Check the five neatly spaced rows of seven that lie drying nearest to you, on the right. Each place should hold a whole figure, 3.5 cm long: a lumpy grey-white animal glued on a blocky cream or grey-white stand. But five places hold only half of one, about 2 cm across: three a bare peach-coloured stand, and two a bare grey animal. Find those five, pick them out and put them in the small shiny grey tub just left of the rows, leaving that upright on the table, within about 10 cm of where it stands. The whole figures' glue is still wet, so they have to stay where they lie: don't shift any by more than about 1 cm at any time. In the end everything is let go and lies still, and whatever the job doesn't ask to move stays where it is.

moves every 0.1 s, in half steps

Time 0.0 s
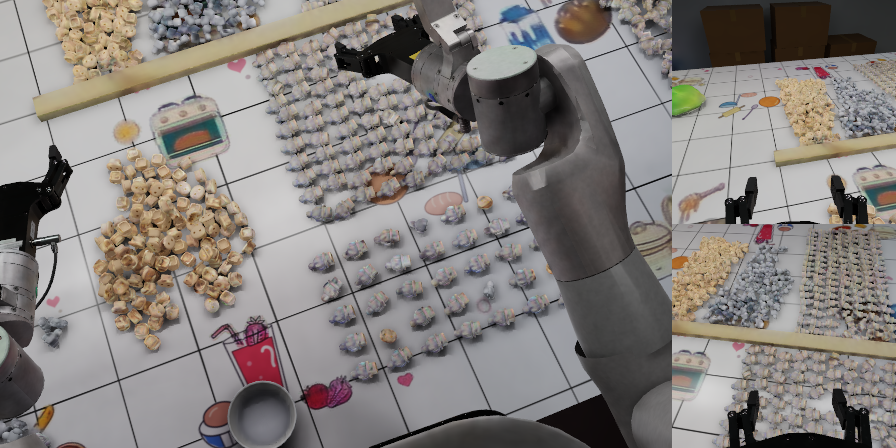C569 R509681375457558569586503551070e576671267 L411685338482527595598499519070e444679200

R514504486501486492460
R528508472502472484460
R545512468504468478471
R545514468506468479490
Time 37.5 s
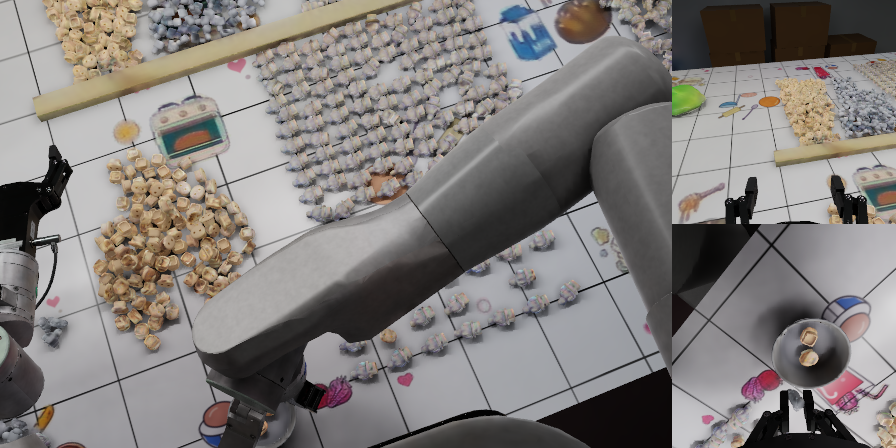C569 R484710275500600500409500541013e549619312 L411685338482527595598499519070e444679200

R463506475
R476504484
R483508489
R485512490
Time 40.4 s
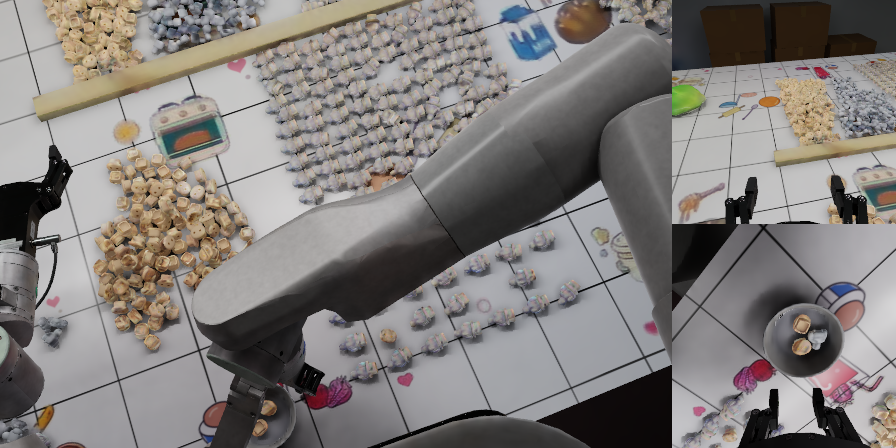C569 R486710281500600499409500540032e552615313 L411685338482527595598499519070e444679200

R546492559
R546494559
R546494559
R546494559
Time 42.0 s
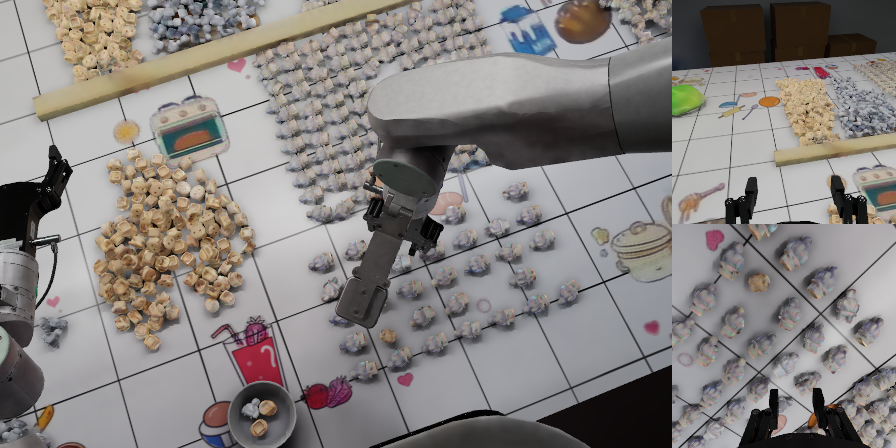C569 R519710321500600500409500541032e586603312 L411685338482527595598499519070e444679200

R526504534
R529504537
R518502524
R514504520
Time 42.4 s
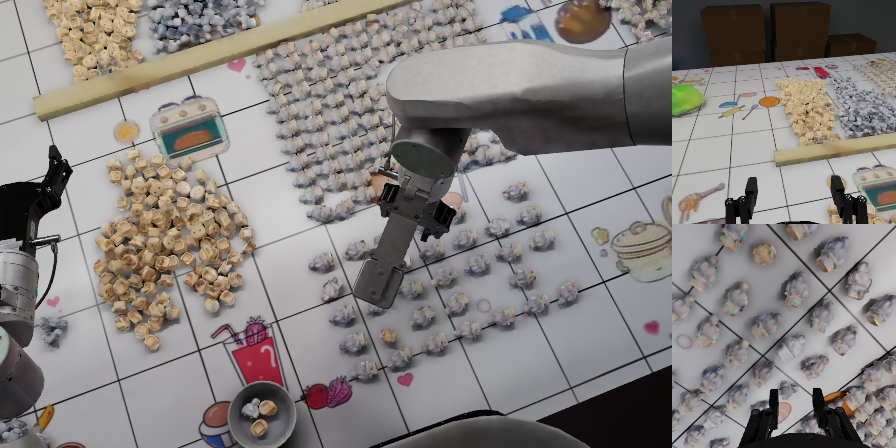C569 R523711326500600500409500541032e588603311 L411685338482527595598499519070e444679200

R512508518
R513508516
R512508513
R512508513
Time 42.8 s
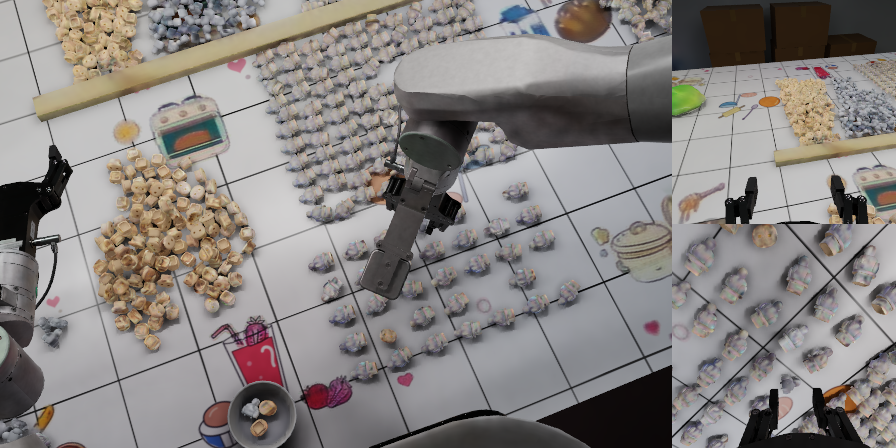C569 R525713329500600500409500541032e589604311 L411685338482527595598499519070e444679200

R512508513
R511508511
R507506509
R505502504
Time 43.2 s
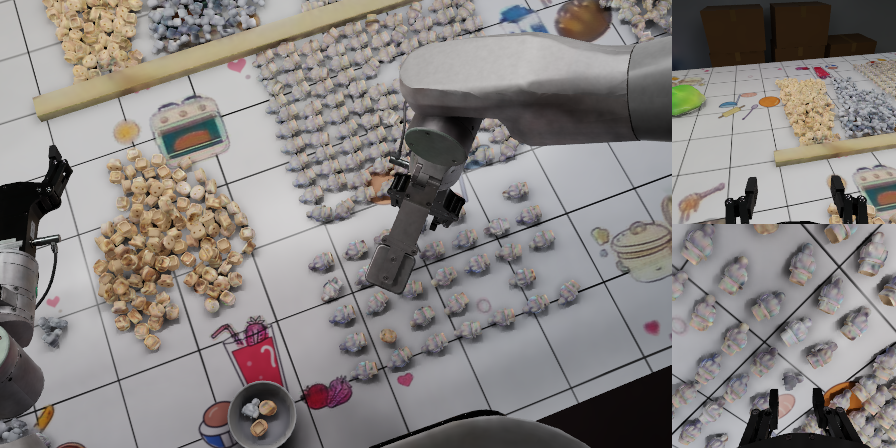C569 R526714331500600500409500541032e589604311 L411685338482527595598499519070e444679200

R503500503
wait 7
R500512500
R500522500
R501520498
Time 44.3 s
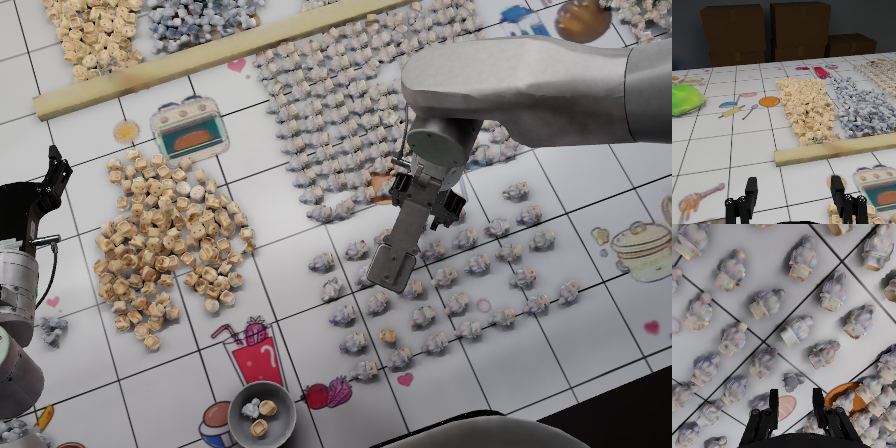C569 R527716332500600500409500542032e589605311 L411685338482527595598499519070e444679200

R499516497
R499516497
R499518497
R499516497
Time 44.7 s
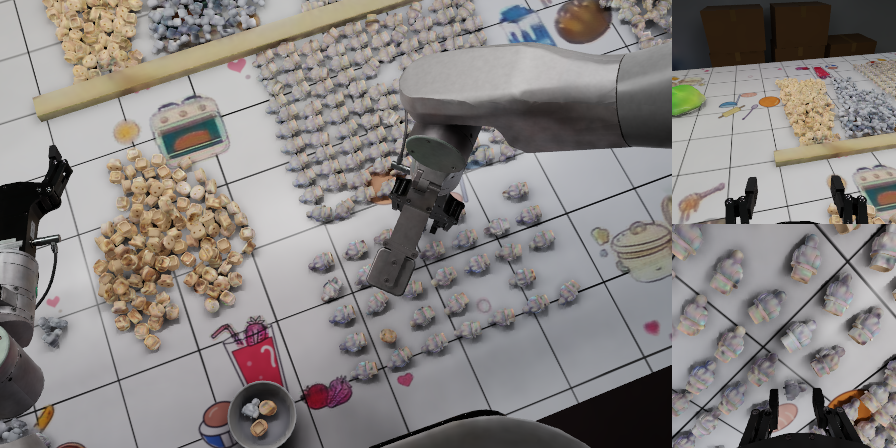C569 R527719332500600500409500542032e588607311 L411685338482527595598499519070e444679200

R497516497
R497516497
R499510497
R499504497
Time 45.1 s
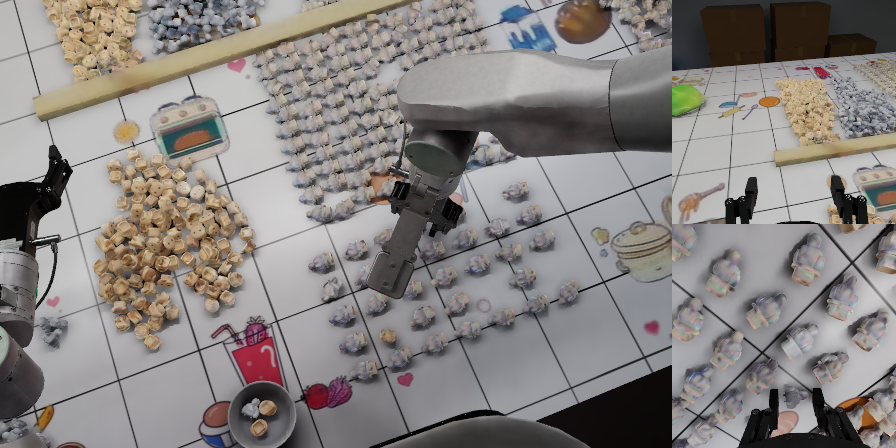C569 R527722331500600500409500541032e587608311 L411685338482527595598499519070e444679200

hold
hold
R498500499500498500467
R498500499500498500467
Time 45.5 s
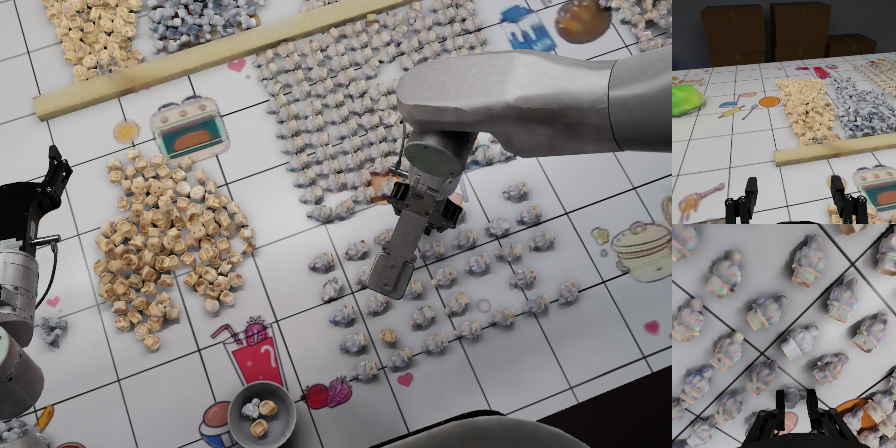C569 R527722331500600500409500541016e587608311 L411685338482527595598499519070e444679200

R500500500500500500479
R498502499500500500489
R498502499500500500489
R500502500500500500489
R501486498
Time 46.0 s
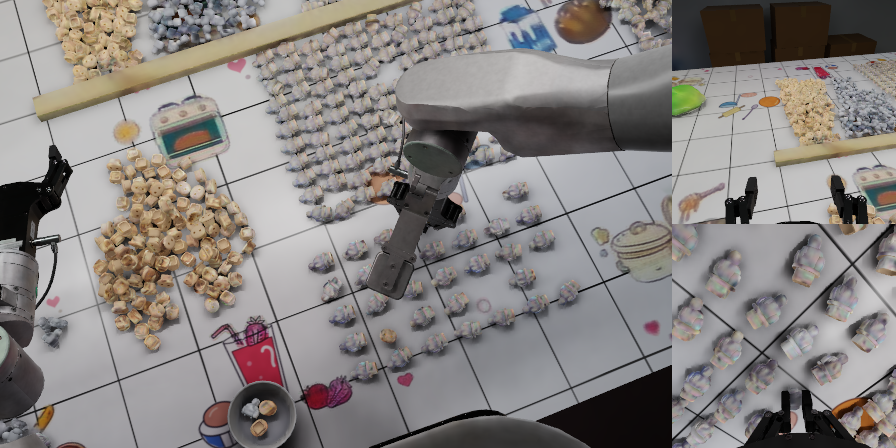C569 R527721331501600500409501541011e587608311 L411685338482527595598499519070e444679200

R501470498
R499456502
R496450505
R496466505
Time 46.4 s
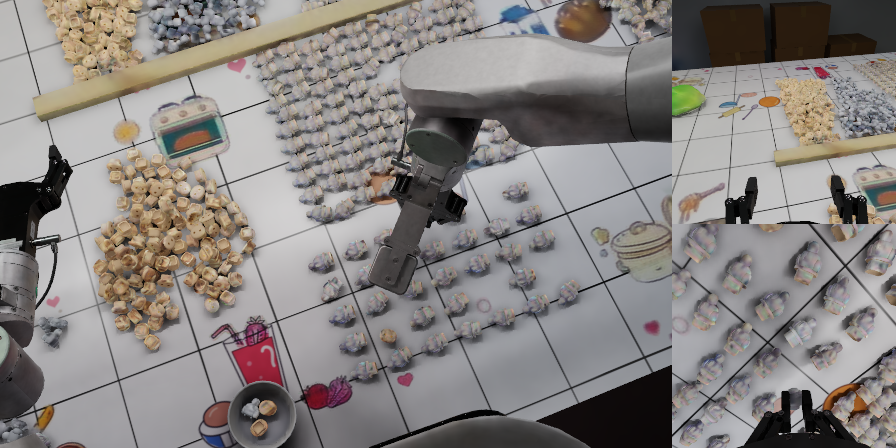C569 R527715331501600499409501540011e589605311 L411685338482527595598499519070e444679200

R497484503
R499496502
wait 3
R485494483
R473492464
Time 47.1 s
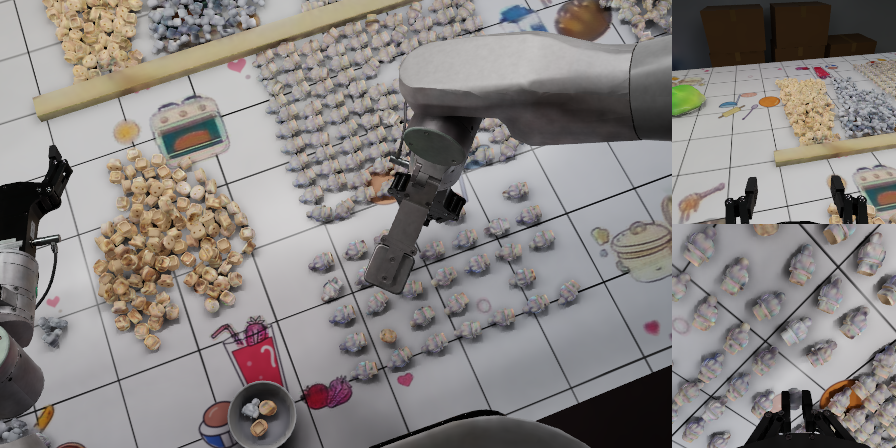C569 R526713330501600500409501542011e589604311 L411685338482527595598499519070e444679200

R460492448499496502490
R457492445
R454492441500496500490
R455494439
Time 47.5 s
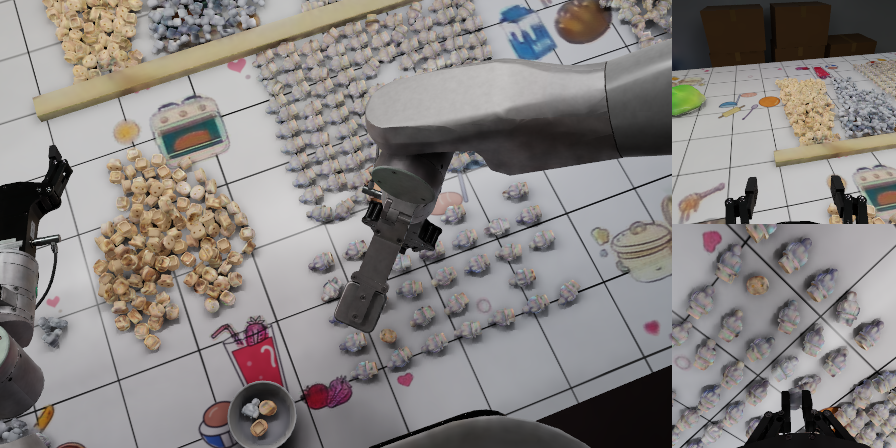C569 R517711319500600501409500541011e585604312 L411685338482527595598499519070e444679200

R455496439498494499490
R457496440497494501490
R457496440
R458496438500496500490
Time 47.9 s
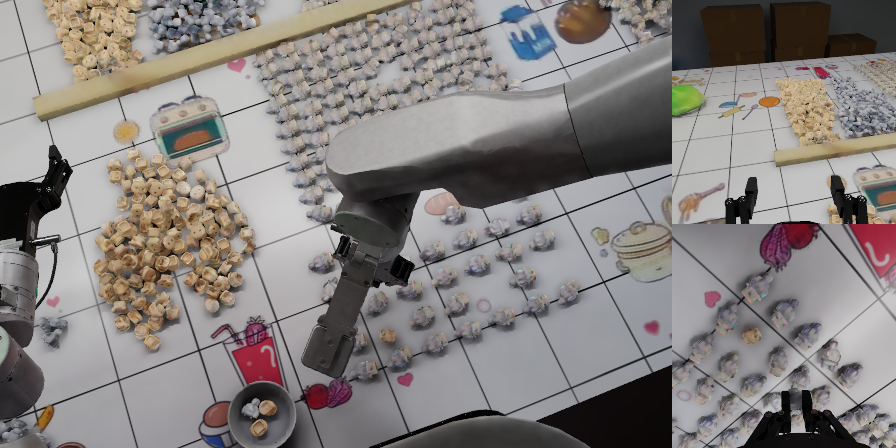C569 R509710308500600500408500539011e578605314 L411685338482527595598499519070e444679200

R455498439
R456498438498494499490
R458498438497494501490
R458498438
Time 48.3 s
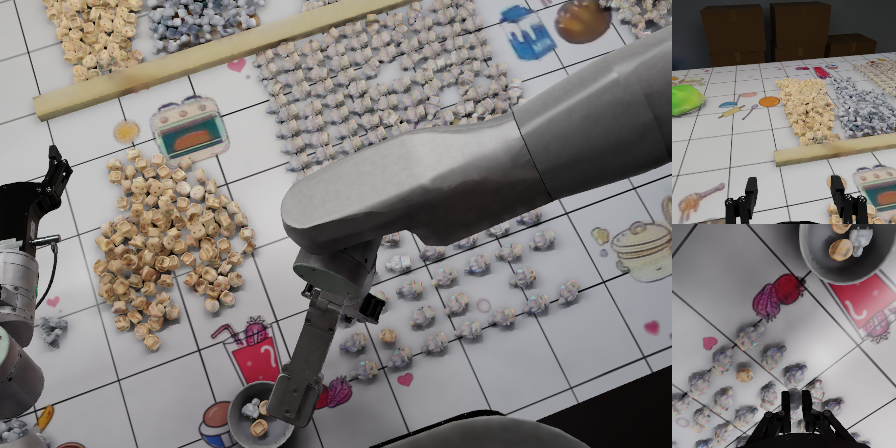C569 R501709297500600500407500537011e568608315 L411685338482527595598499519070e444679200

R458500438
R456502438500494500490
R456502438
R456502438
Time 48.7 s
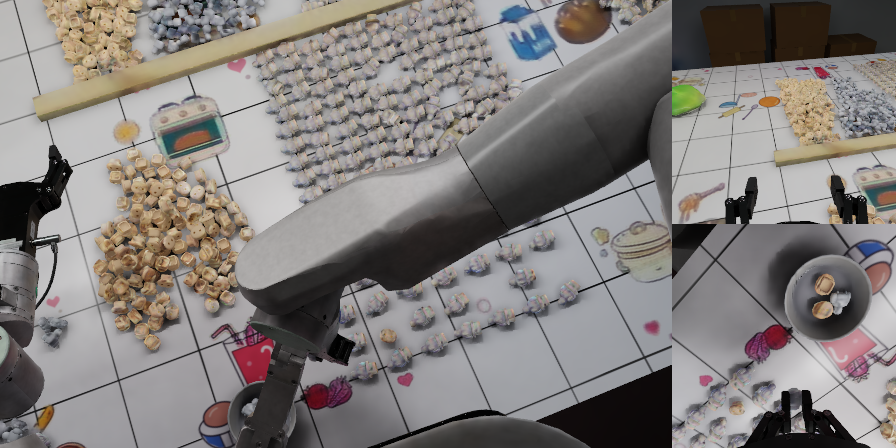C569 R493709287500600501407500536011e559610315 L411685338482527595598499519070e444679200

R457504440
R457506440498496499490
R474504462
R477506465
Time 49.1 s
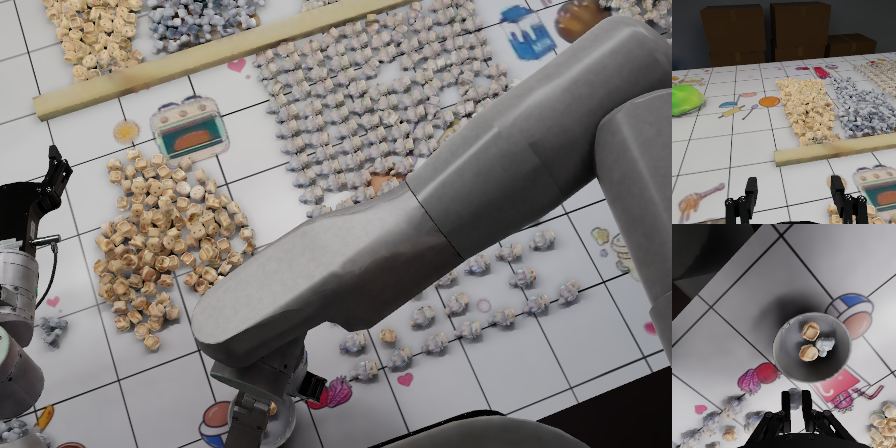C569 R485710277500600500406500534011e548614313 L411685338482527595598499519070e444679200

R476508467
R474508462499496502490
R483504476
R488508482
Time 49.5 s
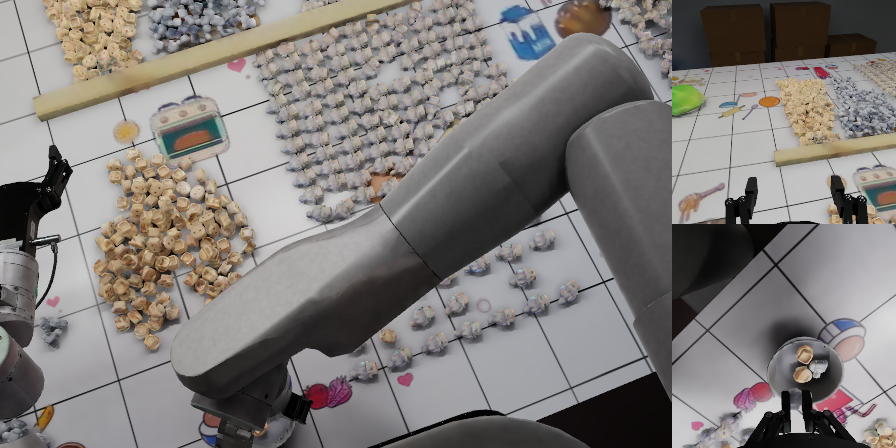C569 R482711272500600500406500533011e544616311 L411685338482527595598499519070e444679200

R487512484
R489514483
R492512486
R494510489
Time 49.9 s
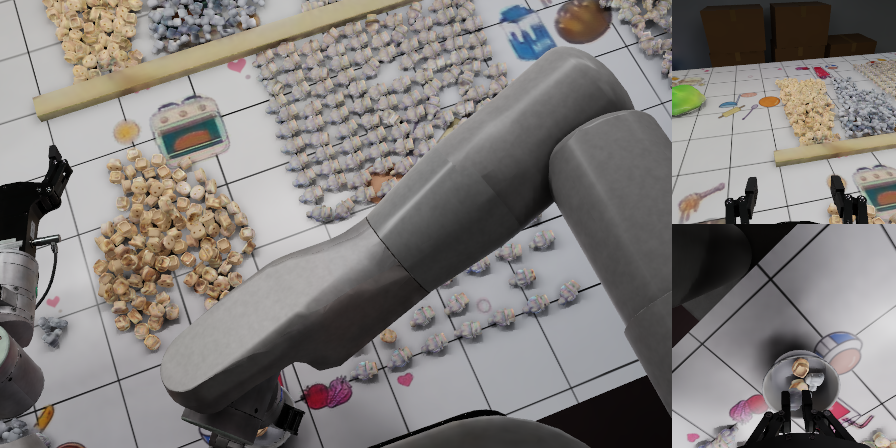C569 R480713269500600500406500533011e541619310 L411685338482527595598499519070e444679200

R497512492
R500516496
R501516498
R501510498
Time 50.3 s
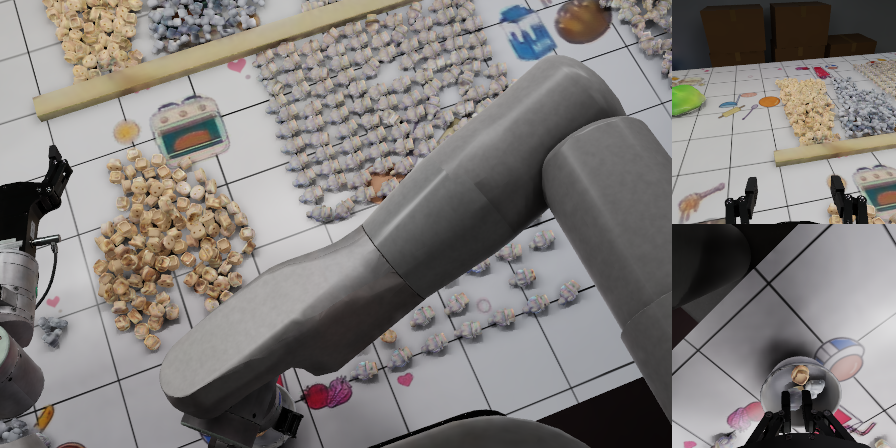C569 R479715269500600500406500534011e540620309 L411685338482527595598499519070e444679200

R501504498
hold
hold
hold
R501502498500498500519
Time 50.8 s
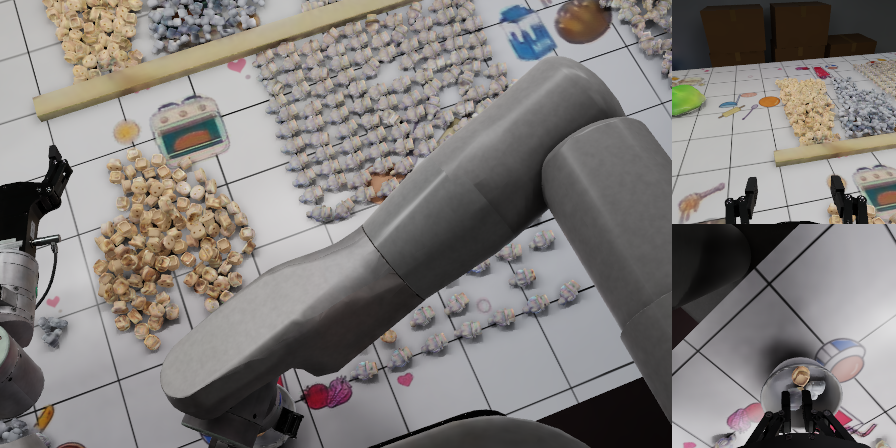C569 R479715269500600500406500533012e540620309 L411685338482527595598499519070e444679200

R501502498500498500519
R500500500500500500516
hold
hold
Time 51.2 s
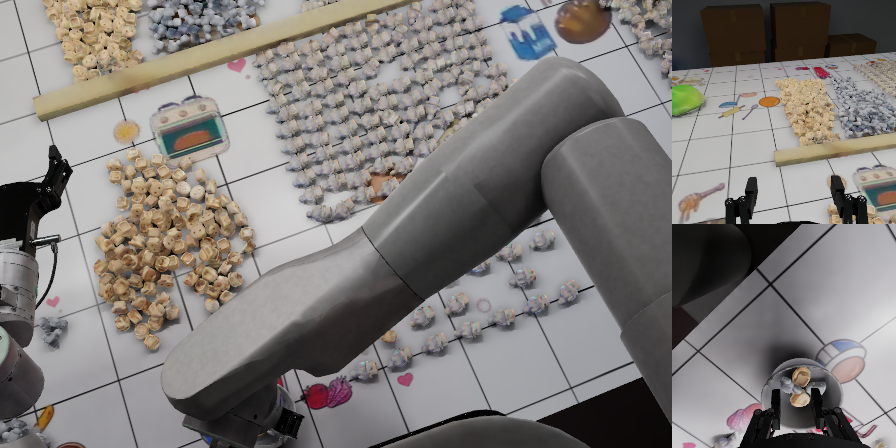C569 R479715269500600500406500533029e541620309 L411685338482527595598499519070e444679200

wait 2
R500492500
R500486500
R513474510500492500500
R528468522500486500500
R543474538502482501500
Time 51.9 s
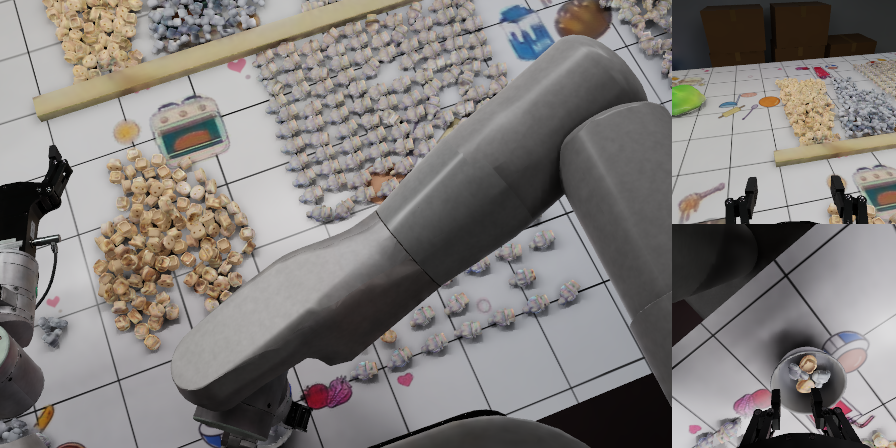C569 R483711270499600499403500526029e544615311 L411685338482527595598499519070e444679200

R553482546503480499500
R561488547501480498500
R558490549503480499500
R561496547503482499500
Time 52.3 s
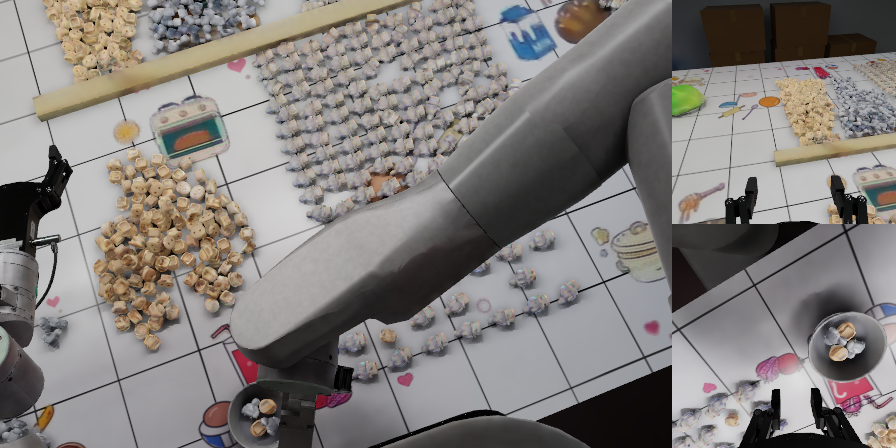C569 R494709279500600500400500510029e555608314 L411685338482527595598499519070e444679200

R560498545500482500500
R559500547500482500500
R559500547502482501500
R536500529503490499500
